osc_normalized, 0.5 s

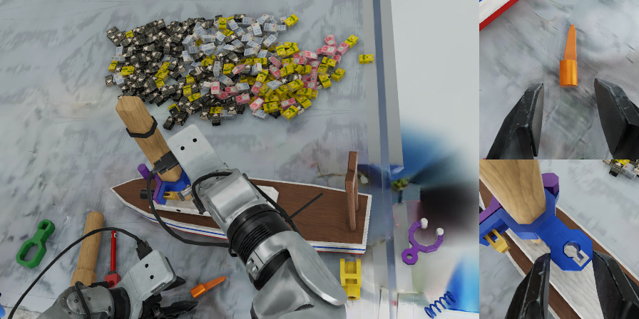R 366 42 103, 54 46 -70, 65 -76 0, 30. L 220 74 10, 42 -56 -71, -80 -60 -1, 37. Camera 0 -198 717, 53 25 -81, 14 -97 -21

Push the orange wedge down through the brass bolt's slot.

[0.000, 0.000, 0.000, 0.000, 0.000, 0.000, 1.00, 0.022, -0.031, -0.037, 0.000, 0.000, 0.000, 0.09]
